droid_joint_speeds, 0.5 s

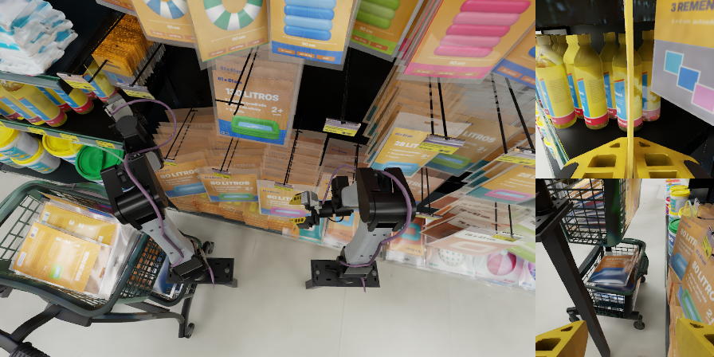R joints 1 107 27 -10 -76 -87, 195 -68 878, -1 97 -25, 100 0 -5, 58. L joints 26 111 59 54 -15 3, 473 509 1072, 75 65 4, 66 -75 -3, 2. Camera -78 4 1736, 42 2 -91, 2 -100 -1

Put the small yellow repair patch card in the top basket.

[0.00, 0.00, 0.00, 0.00, 0.00, 0.00, 0.38, 0.16, -0.27, -0.24, -0.03, 0.18, 0.00, 1.00]
